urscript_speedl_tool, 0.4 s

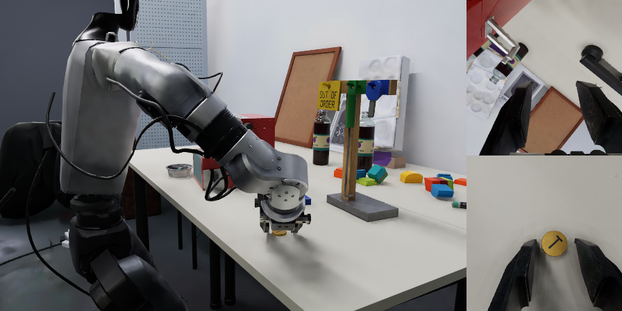R 80 248 608, 5 71 70, 100 0 -7, 39. L -33 104 1113, 69 70 20, -68 53 50, 42. Camera 259, 0 19 98, 100 1 0

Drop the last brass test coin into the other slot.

speedl(in_tool([0.001, 0.000, 0.000, 0.00, 0.00, 0.00]), a=5) # right
rq_move(138) # right
speedl(in_tool([-0.062, 0.120, 0.109, -0.24, -0.43, -1.11]), a=5) # left
rq_move(121) # left
